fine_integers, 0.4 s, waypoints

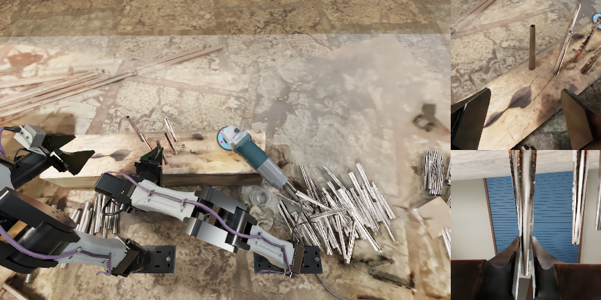R 317 179 136, 84 -12 -54, 19 98 7, 12. L 312 398 206, 80 -56 -21, -57 -82 0, 86. Camera 11 -44 808, 42 1 -91, 0 -100 -1
31739,17921,13626,2418,21218,-352,1224,31164,39823,20563,20883,-6526,16824,8620

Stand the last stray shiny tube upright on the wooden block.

31757,17539,11391,1945,21202,-1050,0,31170,39821,20586,20877,-6547,16848,8700
